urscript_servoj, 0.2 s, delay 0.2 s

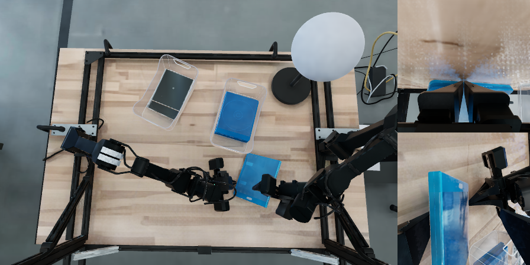R joints 45 78 37 -17 26 -37, -165 -195 94, -3 66 -75, 27 73 63, 75. L joints -20 138 83 17 -22 -17, -137 -106 10, 10 -81 -57, 99 13 -1, 0. Camera -146 25 1012, 20 0 -98, 2 -100 0
servoj([0.7854, 1.3656, 0.6465, -0.2926, 0.4484, -0.6510]) # right
rq_move(16) # right
servoj([-0.3404, 2.4028, 1.4427, 0.2984, -0.3795, -0.2945]) # left
rq_move(255) # left

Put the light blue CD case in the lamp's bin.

servoj([0.8663, 1.4827, 0.7260, -0.3771, 0.6352, -0.5432]) # right
rq_move(166) # right
servoj([-0.3403, 2.4027, 1.4416, 0.3004, -0.3790, -0.2945]) # left
